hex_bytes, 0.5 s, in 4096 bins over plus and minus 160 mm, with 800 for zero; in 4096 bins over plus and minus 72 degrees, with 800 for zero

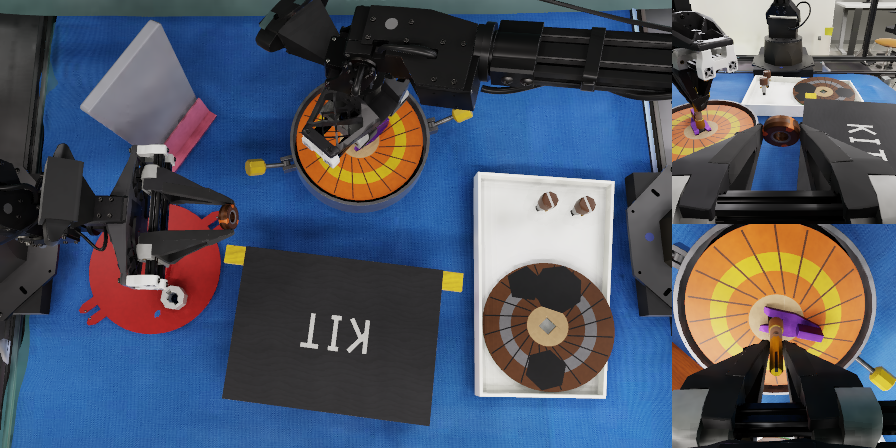R 18 669 265, -1 100 3, 66 -1 75, 9. L -131 617 143, 100 0 0, 0 0 -100, 26. Camera 792, -2 98 21, 100 2 0

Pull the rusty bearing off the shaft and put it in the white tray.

7FC7FF847800800800FFF800800800800800800FFF
